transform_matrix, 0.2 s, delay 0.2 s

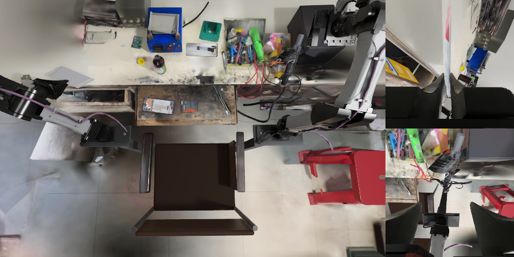R 269 -438 405, 48 2 -88, 2 -100 -2, 87. L 239 591 141, 80 -31 -51, 48 -17 86, 10. Camera -146 4 1058, 18 0 -98, -1 -100 0
right matrix: 0.878 0.017 0.479 0.269 0.007 -1.000 0.022 -0.438 0.480 -0.016 -0.877 0.405; gripper: 0.087
left matrix: 0.354 0.476 0.805 0.239 0.935 -0.170 -0.311 0.591 -0.011 0.863 -0.506 0.141; gripper: 0.010

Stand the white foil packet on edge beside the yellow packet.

right matrix: 0.877 0.016 0.480 0.269 0.006 -1.000 0.022 -0.438 0.480 -0.017 -0.877 0.405
left matrix: 0.558 0.486 0.673 0.219 0.817 -0.462 -0.344 0.570 0.144 0.742 -0.655 0.187; gripper: 0.000
